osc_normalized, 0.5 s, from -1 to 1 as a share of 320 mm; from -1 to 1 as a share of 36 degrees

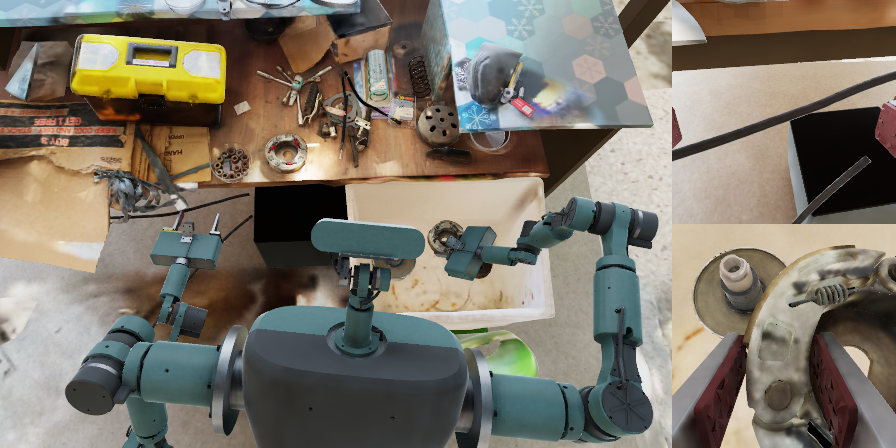R 415 -253 -182, 27 55 -79, 89 -45 0, 28. L 390 416 -30, 94 0 -34, 0 -100 1, 86. Camera -9 30 1100, 35 2 -94, 9 -100 1

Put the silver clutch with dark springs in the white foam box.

[0.036, 0.002, -0.360, 0.000, 0.000, 0.000, 1.00, 0.000, 0.000, 0.000, 0.000, 0.000, 0.000, -1.00]
